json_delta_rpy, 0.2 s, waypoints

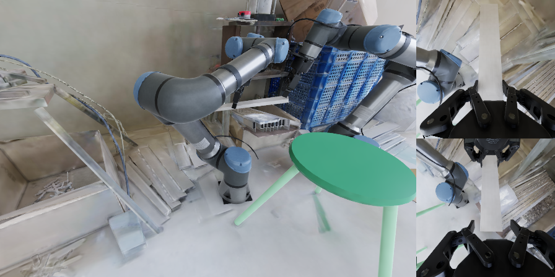R 177 59 417, 13 27 -95, 90 -44 0, 87. L 276 255 338, 9 18 -98, 89 -45 0, 59. Camera -537 519 667, 83 -12 -54, -15 -99 0

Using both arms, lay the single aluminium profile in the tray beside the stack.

{"right": {"position": {"x": 1.4, "y": 4.2, "z": -15.7}, "rotation": {"roll": 0.0, "pitch": -0.1, "yaw": -0.2}}, "left": {"position": {"x": 0.1, "y": 0.2, "z": 0.2}, "rotation": {"roll": -0.1, "pitch": 0.0, "yaw": 0.1}, "grip": 0.22}}
